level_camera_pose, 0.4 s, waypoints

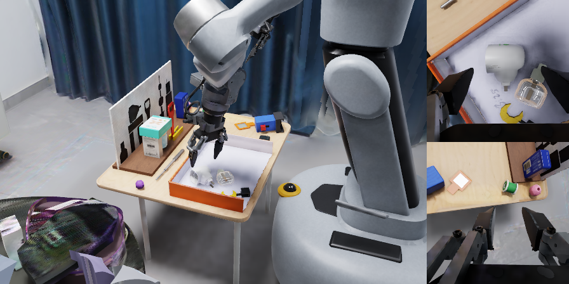R 98 545 1476, -50 84 -23, -80 -35 48, 34. L -34 688 1041, -18 98 8, 76 9 64, 82. Camera 756, -1 51 86, 100 1 0
R524636619450584477420465548034 L492672510482598508576509564082

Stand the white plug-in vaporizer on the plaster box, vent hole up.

R524636619450584477420465548036 L490684511481598507575510565082
